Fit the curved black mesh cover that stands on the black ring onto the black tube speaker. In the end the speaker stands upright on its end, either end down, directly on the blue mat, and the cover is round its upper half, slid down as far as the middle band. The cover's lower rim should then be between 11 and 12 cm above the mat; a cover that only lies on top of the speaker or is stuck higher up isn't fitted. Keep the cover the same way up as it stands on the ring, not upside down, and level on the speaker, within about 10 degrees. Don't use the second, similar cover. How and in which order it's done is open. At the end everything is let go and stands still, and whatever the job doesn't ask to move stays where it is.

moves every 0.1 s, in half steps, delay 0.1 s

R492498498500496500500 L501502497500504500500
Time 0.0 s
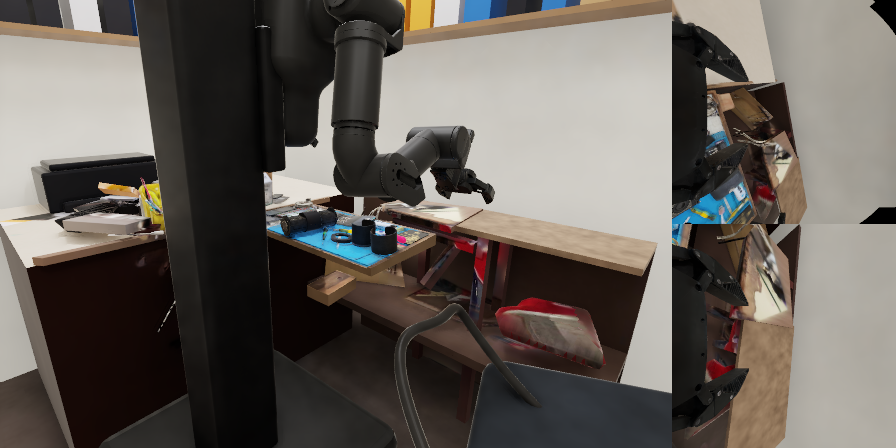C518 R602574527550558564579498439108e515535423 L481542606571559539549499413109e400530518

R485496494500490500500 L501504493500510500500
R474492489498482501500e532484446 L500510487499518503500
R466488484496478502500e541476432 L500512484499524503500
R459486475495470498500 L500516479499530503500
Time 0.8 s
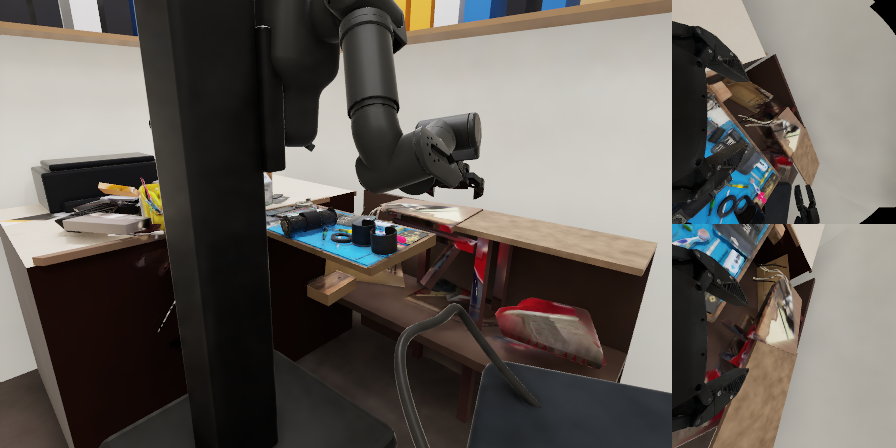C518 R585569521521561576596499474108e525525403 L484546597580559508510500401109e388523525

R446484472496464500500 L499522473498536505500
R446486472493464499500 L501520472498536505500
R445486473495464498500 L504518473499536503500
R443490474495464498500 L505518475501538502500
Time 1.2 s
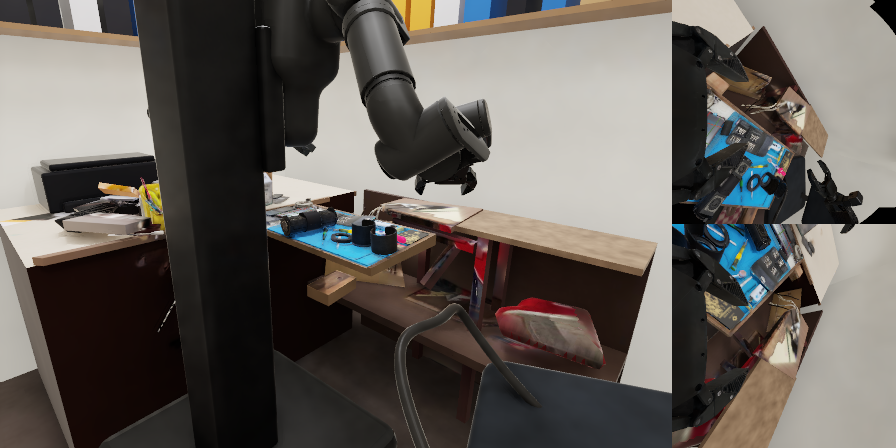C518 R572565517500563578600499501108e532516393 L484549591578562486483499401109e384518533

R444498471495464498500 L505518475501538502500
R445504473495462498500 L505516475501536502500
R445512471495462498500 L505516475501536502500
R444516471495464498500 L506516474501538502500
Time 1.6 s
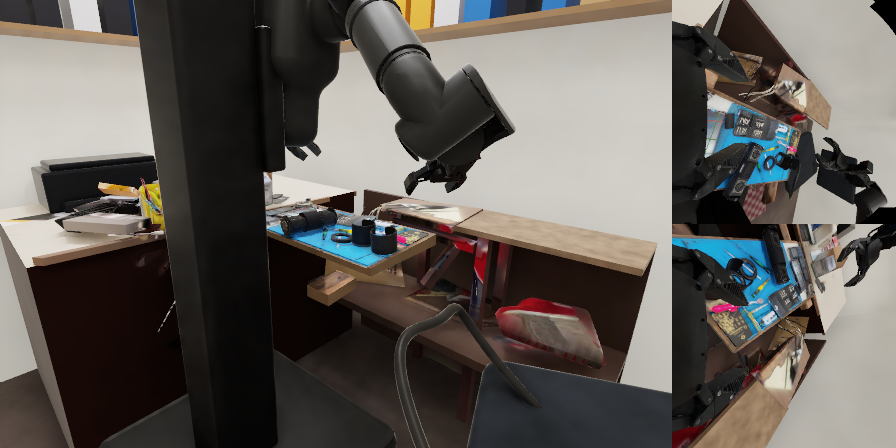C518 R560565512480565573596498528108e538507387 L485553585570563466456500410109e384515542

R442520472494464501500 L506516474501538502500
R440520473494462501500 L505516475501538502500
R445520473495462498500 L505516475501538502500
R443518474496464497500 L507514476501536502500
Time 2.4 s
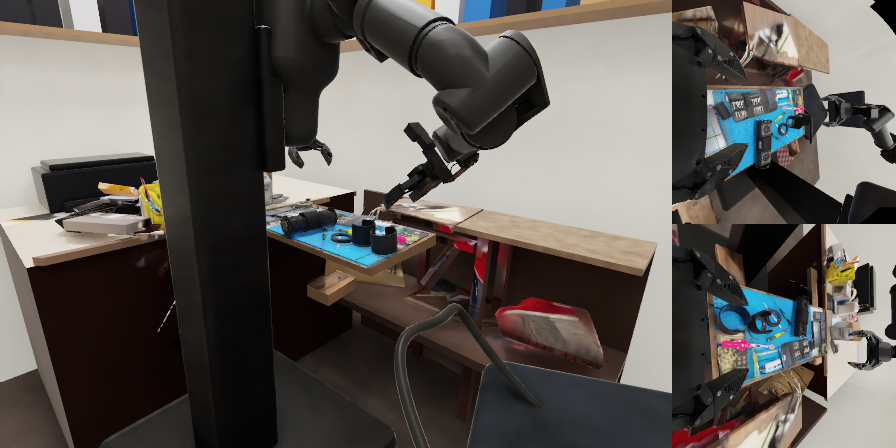C518 R536572501448570550569500572108e550499388 L486559573540565435415500447109e394511561

R469510485497478499500 L506516474501538502500
R482504492498488501500 L509514475503538501500
L510514476503538501500e546492539
L510514476502536499500e546488539
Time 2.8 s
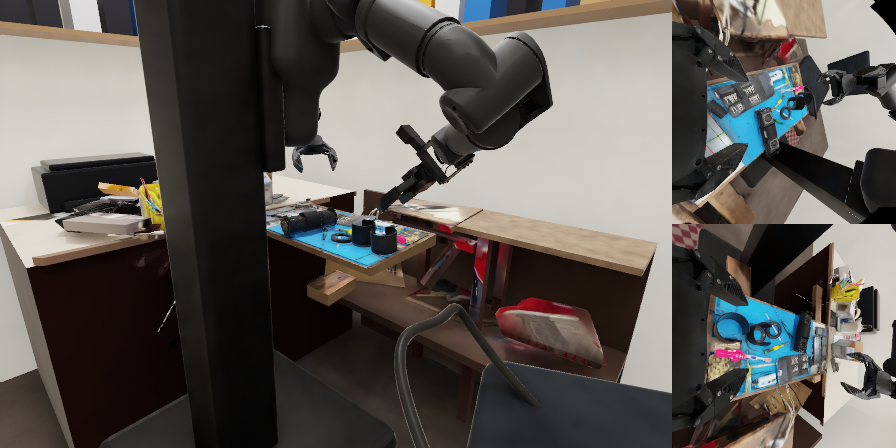C518 R532573500444570544562501578108e552499389 L487562567520566427404500474109e403512568

L502516478503538501500
L506514474503538501500
L512514475502538499500e555492529
L508514477502538499500e553476539
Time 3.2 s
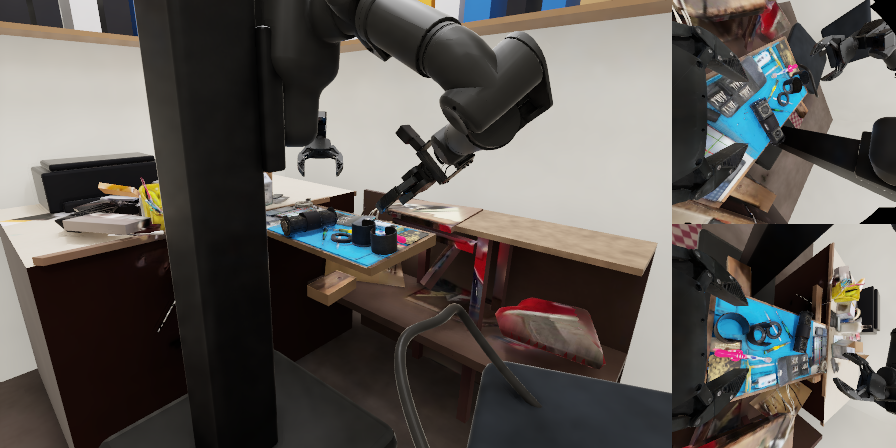C518 R532573500444570544562501578108e552499389 L488565561499566425400500501109e414511573

L503514480504538500500
L504514478504538500500
L507514476503538501500
L505514477503538501500
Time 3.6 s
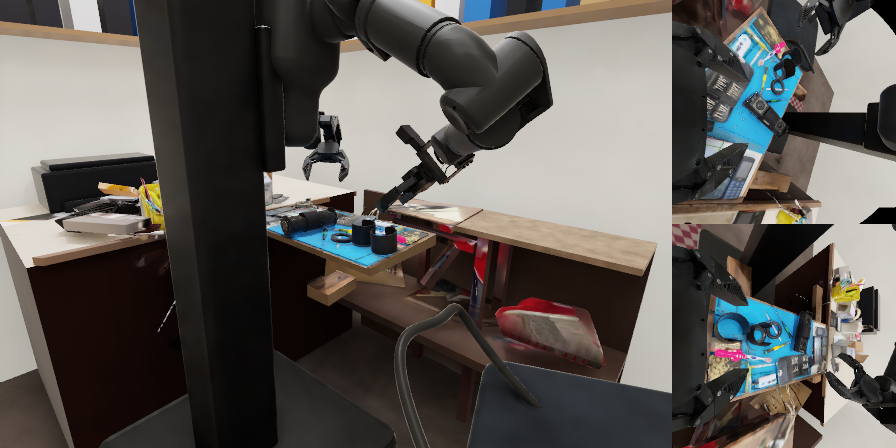C518 R532573499444570544562501578108e552499389 L488568556479568430404500528109e425508579

L505514479504540500500
L505516479504540498500
L505514479502538499500
L504514478503536501500
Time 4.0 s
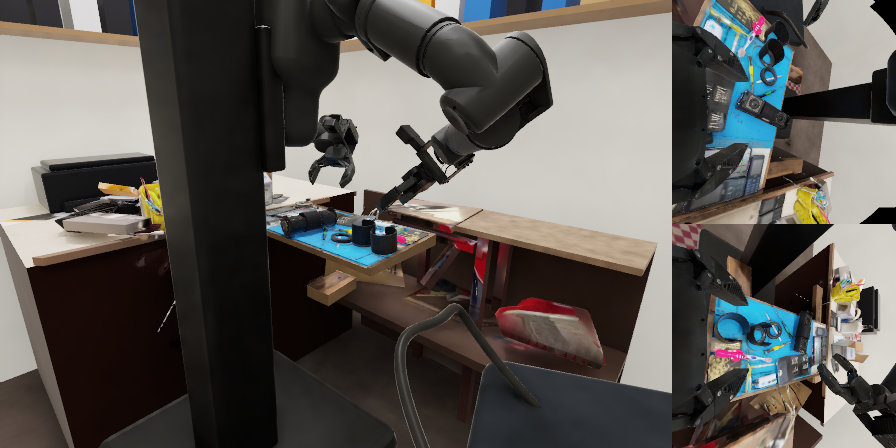C518 R532573499444570544562501578108e552499389 L489572551461569439416501554109e438504582

L504514482504534500500
L503508489502524499500
L502506492502518499500
L501508493503518501500e538484500
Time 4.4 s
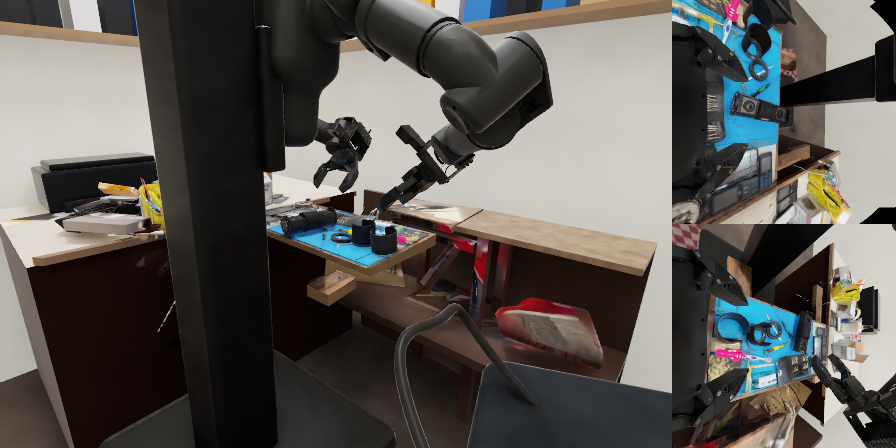C518 R532573499444570544562501578108e552499389 L490574547451570448428501569109e449502581

L502506492503518501500e540482499
L503504496503514501500
L502506495500512500500
L502506492500514500500
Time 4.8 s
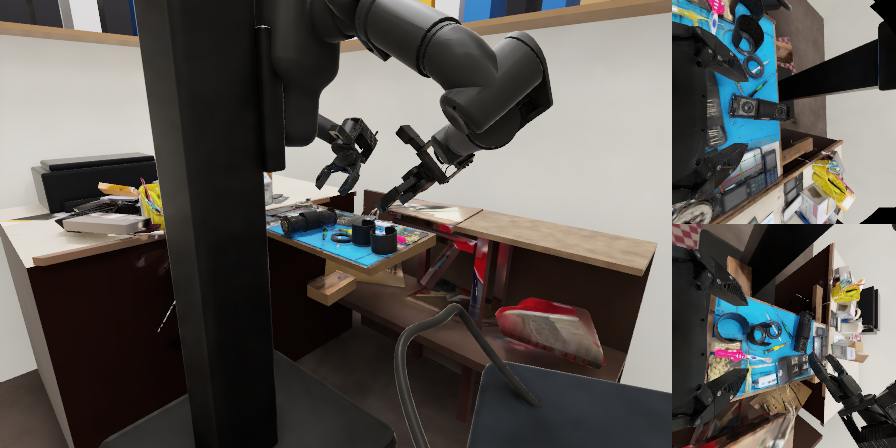C518 R532573499444570544562501578108e552499389 L490575545445570455436500577109e455500581

L502506492500514500500e535480497
L502504495500508500500e524478503
L499500510
L500500504
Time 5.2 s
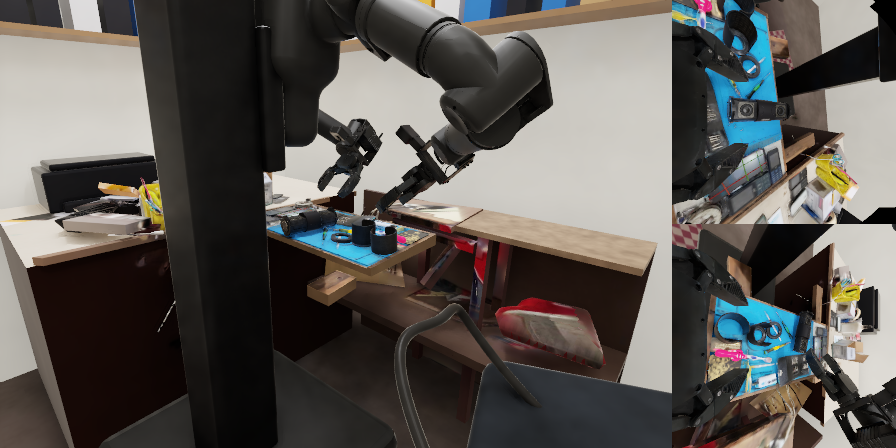C518 R532573499444570544562501578108e552499389 L490576544443570458441500581109e460499580

hold
hold
R488512504500502500500 L492512493
R477524508500504500500 L484524484
R459538513500506500500 L470538471
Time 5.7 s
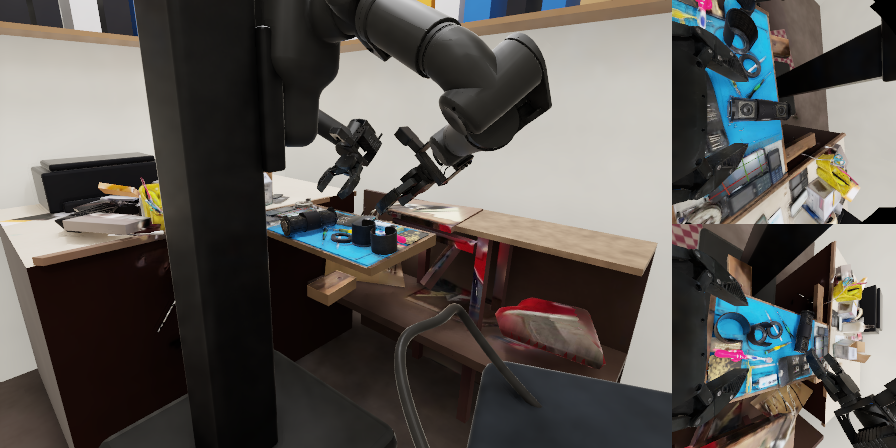C518 R531575500445571544563500578108e551501390 L489578543443571458441500581109e459499580

R454544516500508500500 L465544464500502500500e498500501
R459534513501506502500 L470536471e505494502
R469528514501502502487 L474528487501504502487
R476526518501502502487 L478526485500502500487
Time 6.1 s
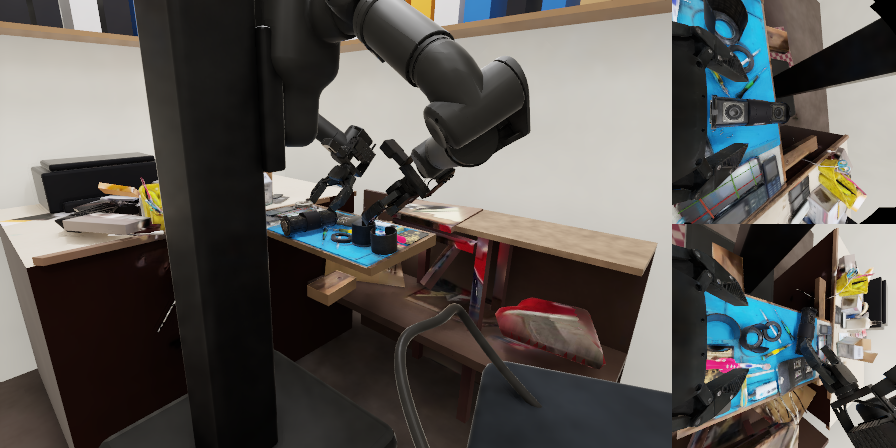C518 R523583502447571546566500575106e547506391 L484586537443571458441500581107e458500579

R476522520501502502490 L477526483500500500490
R481518515501502502495 L481520485
R488510511 L488512491e504498500
R491508509500500500493 L492510493500500500493e507496501
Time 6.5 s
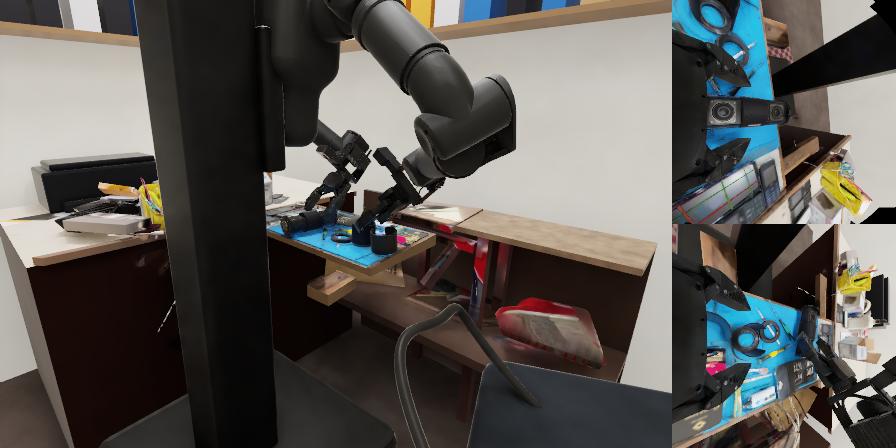C518 R520587505447571547566500575095e544510393 L480590534443571458441501581096e457502579

R492508511500500500493 L492510498501502502493
R491508509501500502494 L493510495500502500494
R490508507 L492510493
R490508507 L492508493
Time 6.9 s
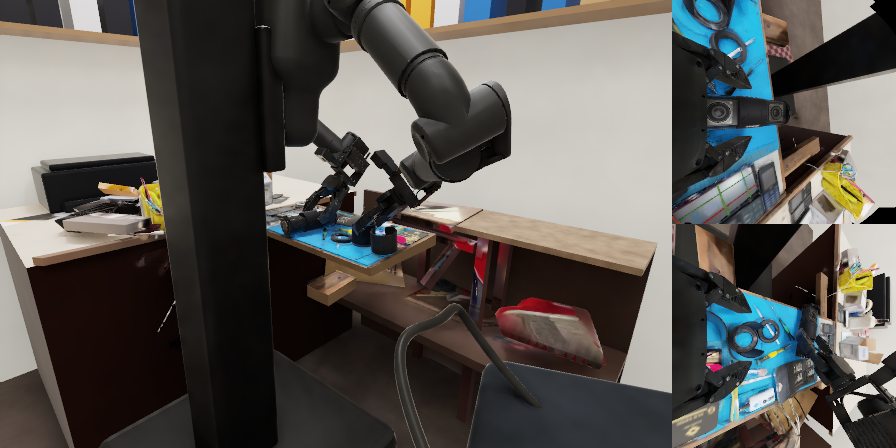C518 R519589506447571546566500575088e543512395 L479592534443571459442500581089e457502579

R491506509 L492508493
R493504508 L493506495
R496502505500500500472 L495504496500500500460
R497500504500502500472 L498502496500500500460
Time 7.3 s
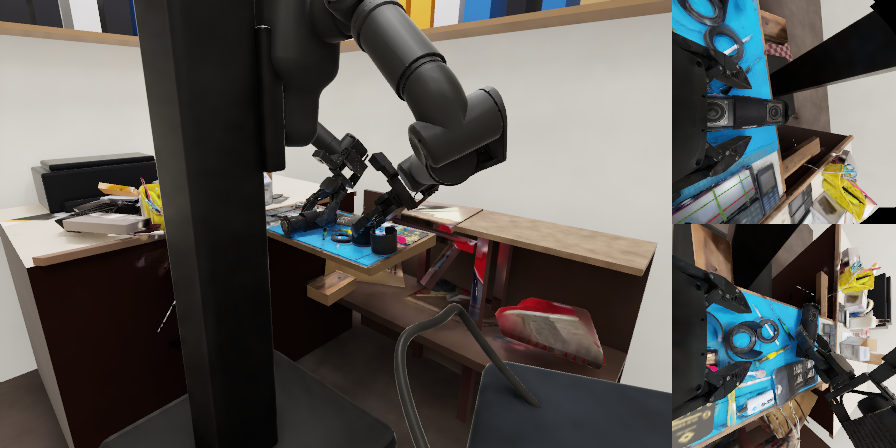C518 R518591507447571546566500575083e543513396 L478593533443571459442500581081e457503579

R497498504501502502478 L499500498500500500460
R496498505501500502492 L499500498500500500460
R497498504500500500494 L499500498500500500460
R499498503500500500494 L499500498500500500460
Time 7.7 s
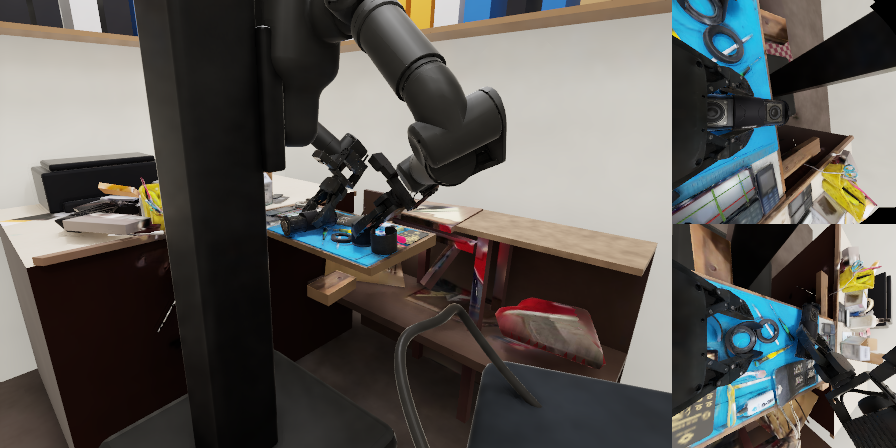C518 R518591507447571546566500575067e543513396 L478593533443571459442500581065e457503579

R496498502501500502494
R496498502501500502504
hold
hold
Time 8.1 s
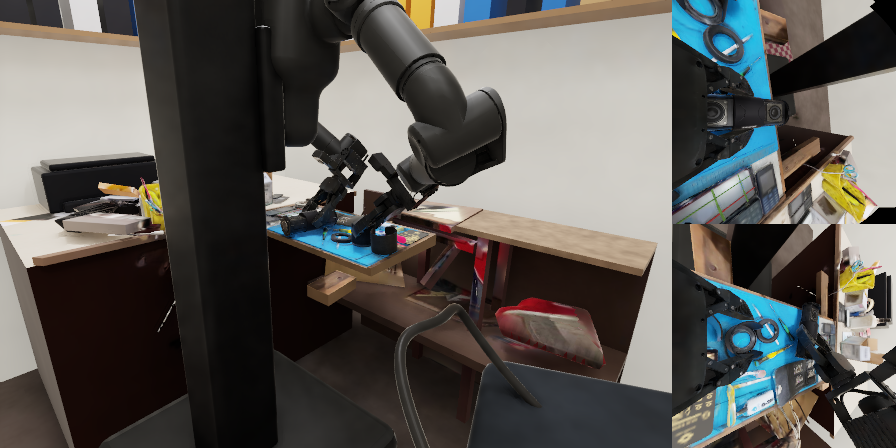C518 R517591508447571547566501575067e543513396 L478593533443571459442500581065e456502579

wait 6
R500494500 L500488500
R500490500 L500476500
R502486499 L504474503487502489490
R504486498 L506478503474502478490
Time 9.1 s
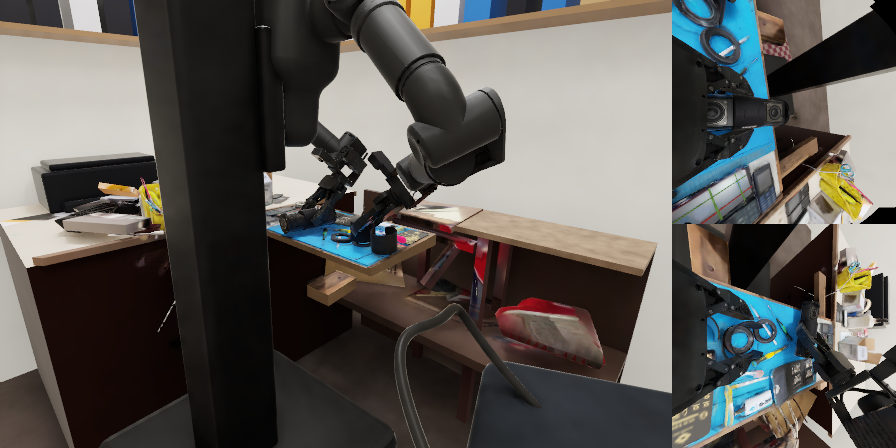C518 R517589508447570547566501575067e543513395 L477590532444571457443505582065e454502580

R504480498501498497500 L506480506472502474490
R502476499 L505482504474502473490
R502472499500498500500 L505480502475502470490
R502468499500496500500 L505480502477500469490
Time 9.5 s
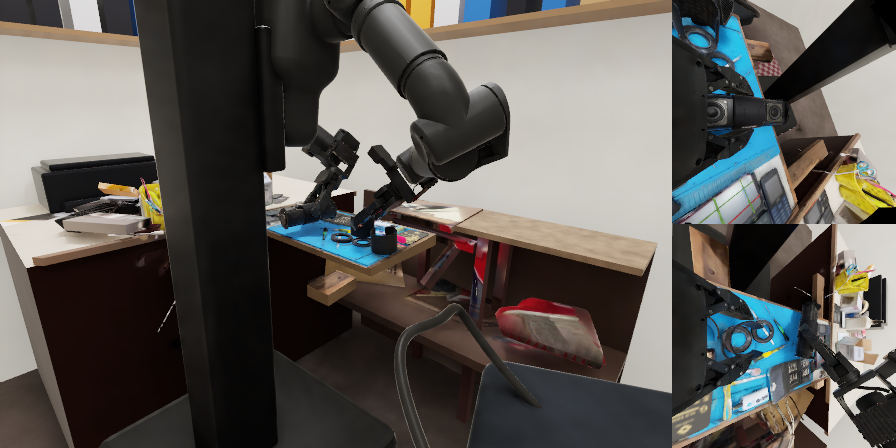C518 R517584508446570546566500576067e544512394 L477586532457571444449533580065e448503581

R504464500 L508480502480500468490
R504460500499498498500 L509478500481500465490
R500456500499496498500 L510476497482502462490
R498454501501494497500 L508476498484502463490
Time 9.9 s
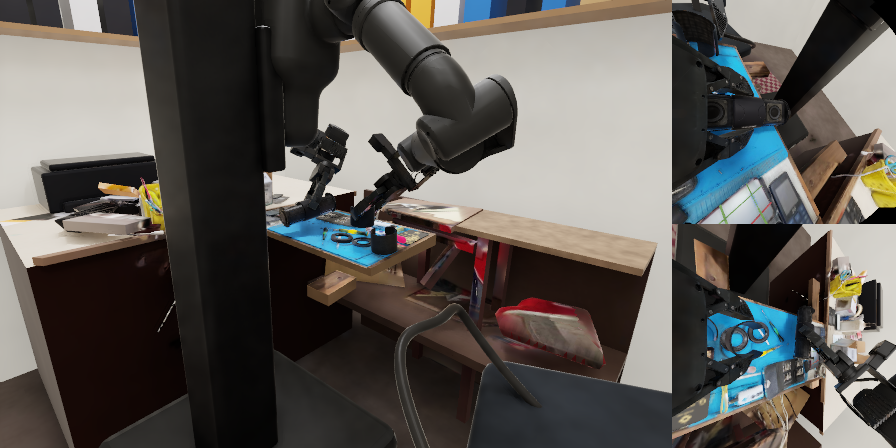C518 R517576507445571545564501577067e546510394 L477583532473572436462554575065e438505581

R498454505502494499500 L509476495486500462490
R497456506500494500500 L508474502490502460490
R494458510501494497500 L507474501492504461490
R492456511501494497500 L506476499496504459490
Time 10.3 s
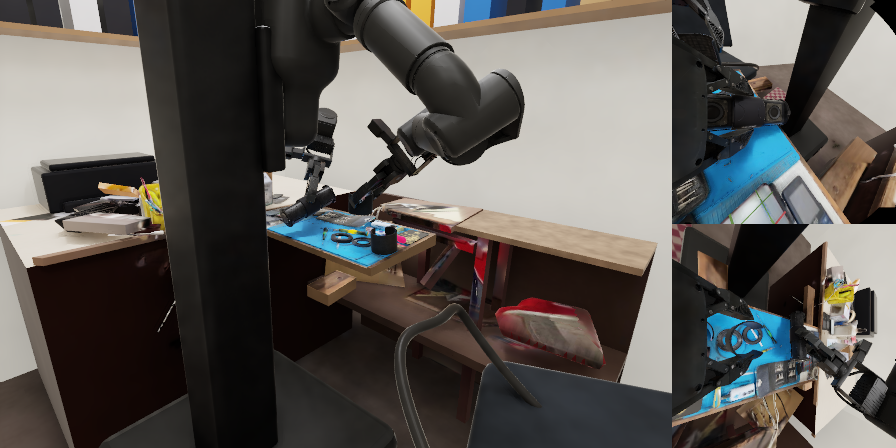C518 R515567509443571542560501580067e549509395 L479580532492571430480567571065e425504582

R486458512500492500500 L505476497498502458490
R484460513502492499500 L504476495499502460490e415456507
R480460518502490499500 L502478495504504461490e423438512
R477460517502490499500 L496482500508506464490
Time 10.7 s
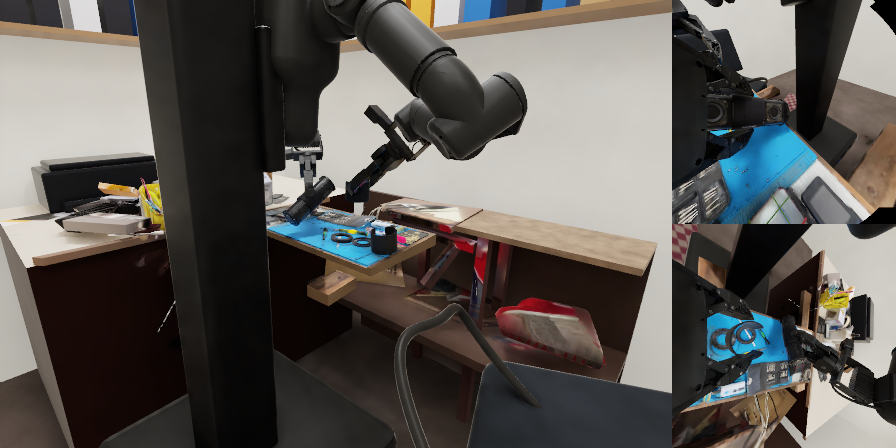C518 R512560510441571538555501583067e551511399 L480576532512571431502569572065e408498581

R477460521502490499500 L496482497508504464490
R475462521502490499500 L497482495510504463490
R477464521502490499500 L498482496512504464490
R478466519502490499500 L498482496516504466490
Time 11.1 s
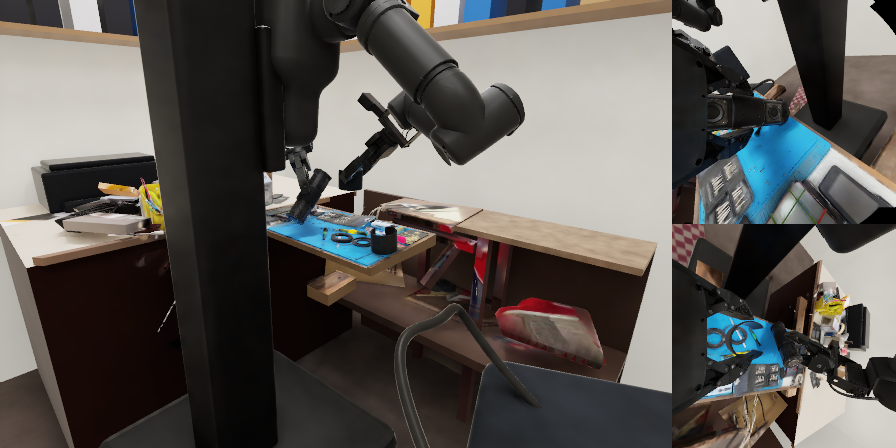C518 R507552514438571534550501587067e554514407 L481573533530571436523560577065e395488580

R480468518502492499500 L495488496515516469490
R481472515502492499500 L494494494514530472490
R484476513502492499500 L499496494518540465490
R486478512502494499500 L502496495523548458490
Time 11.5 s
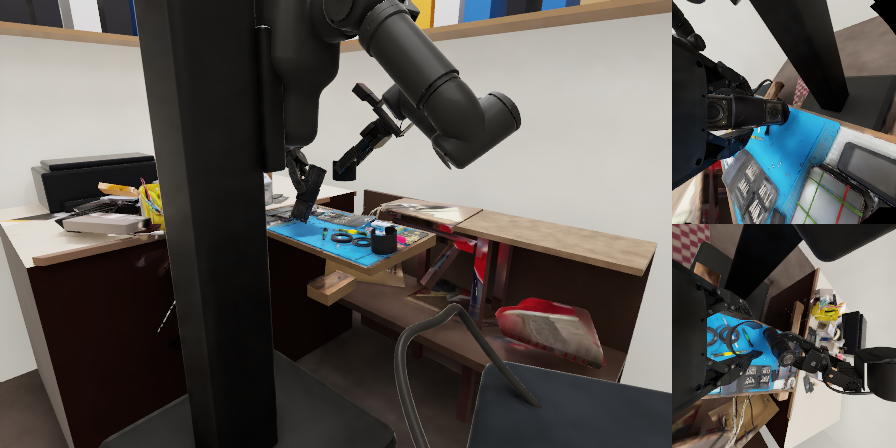C518 R503547517436571531544501590067e556517414 L480571533535571439551540576065e388481578

R486480512502494499500 L497498495518542463490
R488482511 L499498494514532472490
R493488508 L498502501508518485490
R497494504 L501506502507514487490
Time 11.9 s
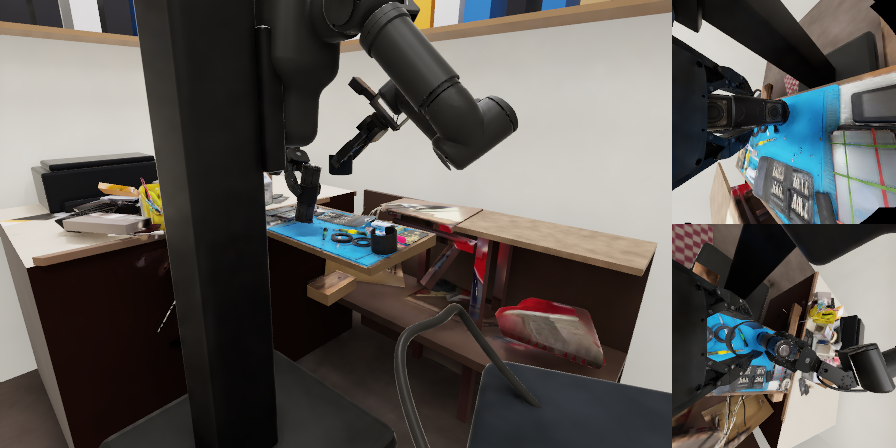C518 R501544519436571530542500591067e558518419 L480571531535571438575519564065e386479577

L502512504510516485490
L503510501506516485490
L503510501506514485490
L502512504508514486490
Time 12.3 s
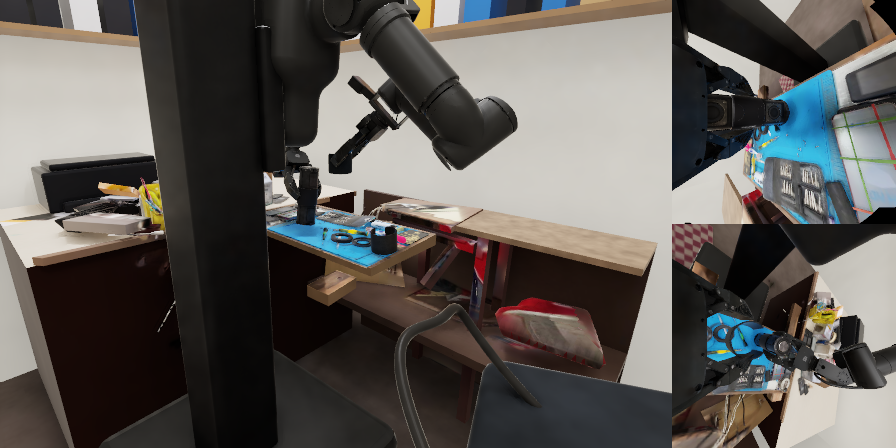C518 R501543519436571530542500591067e558518420 L480574532535571439583507555065e386480577

L503510501507514487490
L504506500502508492490
hold
hold
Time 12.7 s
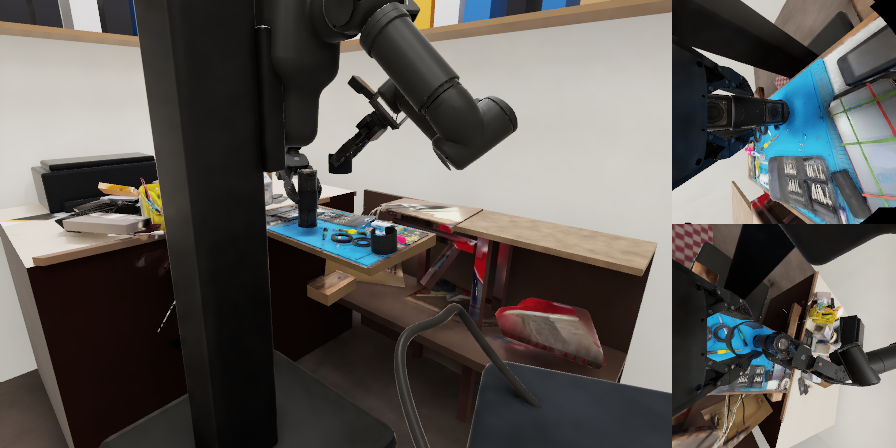C518 R501543519436571530542500591067e558518420 L480575532535571438587501550065e387481576

hold
hold
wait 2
L501504502
L501508502
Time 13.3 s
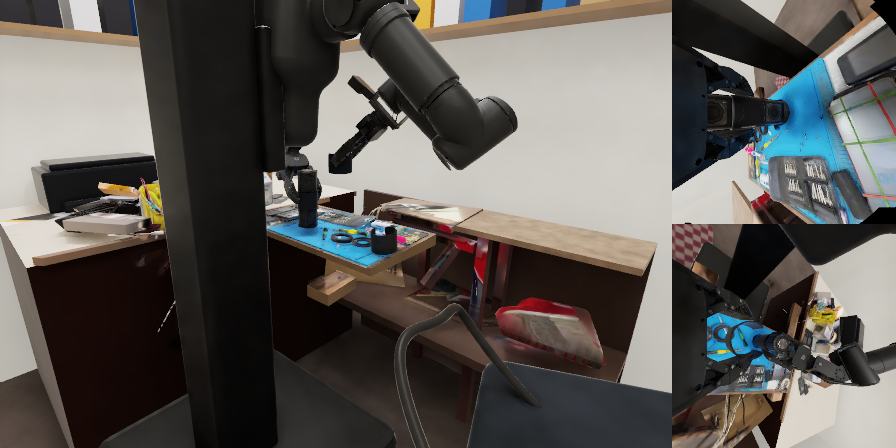C518 R501543519436571530542500591067e558518420 L480575532535571438587500550065e387482576

L500506500
L499508498
L499512498
L499510498
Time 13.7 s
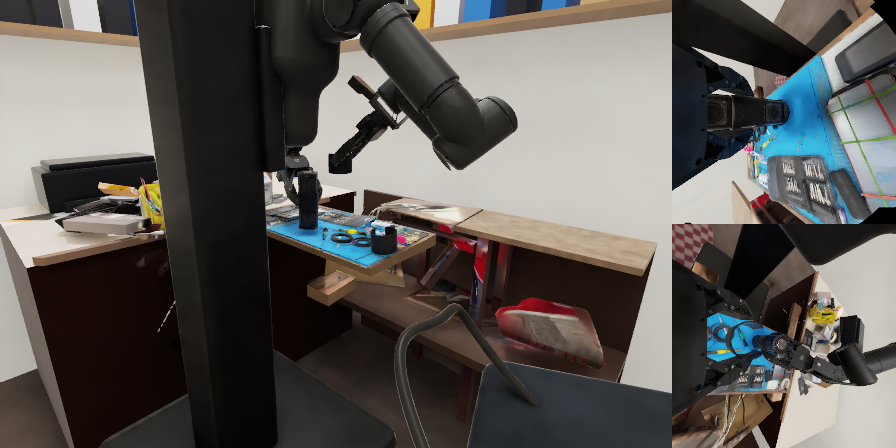C518 R501543519436571530542500591067e558518420 L480577532535571439587500550065e387483576

L500510500
L500512500
L499510498
L499510498
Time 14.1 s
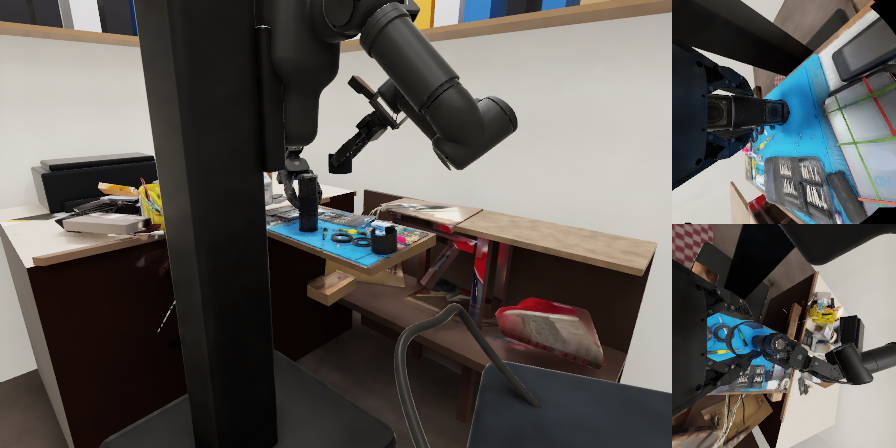C518 R501543519436571530542500591067e558518420 L480579532535571438587500550065e387484576

L499510498
L500500500
hold
hold
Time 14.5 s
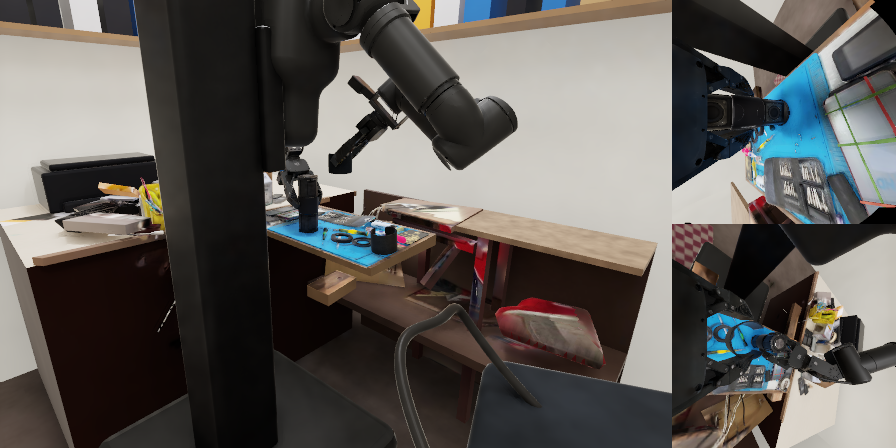C518 R501543519436571530542500591067e558518420 L480579532535570438587500549065e388485576

hold
hold
R491500505 L500502500500500500540
R481502510 L498500501500500500540
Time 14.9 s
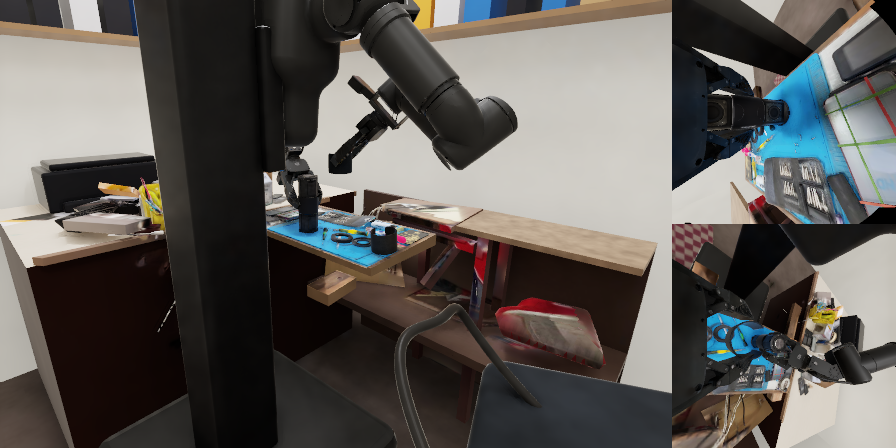C518 R501544519436571530542500591067e558518422 L480579532535570438587500549068e387484576

R464502522 L492492511500500500540
R453502530 L487486523500500500523
R443502538 L479476541500500500508
R440504540 L471468552
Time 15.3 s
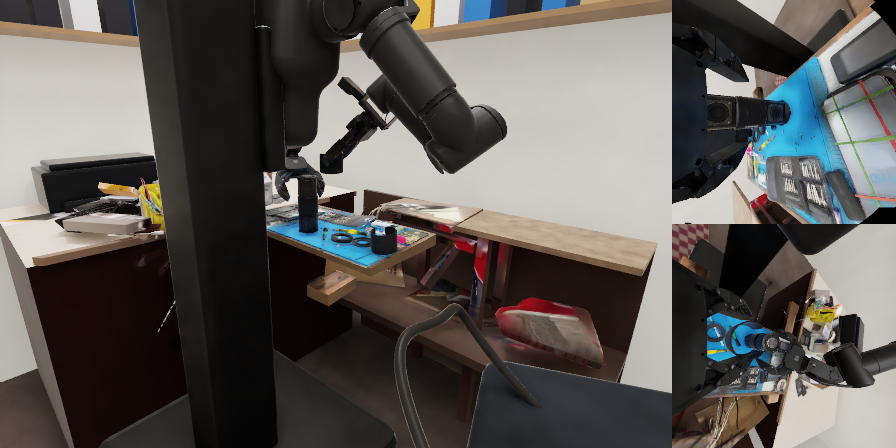C518 R492544525436571530543500590067e556522430 L478575535535569437587500549109e386481576

R455502527 L478478544
R466502521 L483480539
R471504522 L480476538
R470502521 L480480543
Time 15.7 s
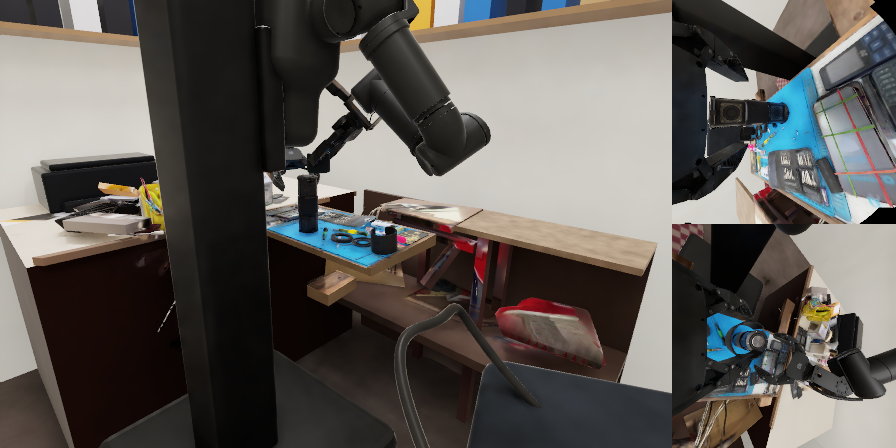C518 R484545530436571529542500591067e554524440 L474570543535569437587500549109e384474576

R477502517 L483484532
R485502510 L489490522
R489504508 L490492519
R490504510 L492492518
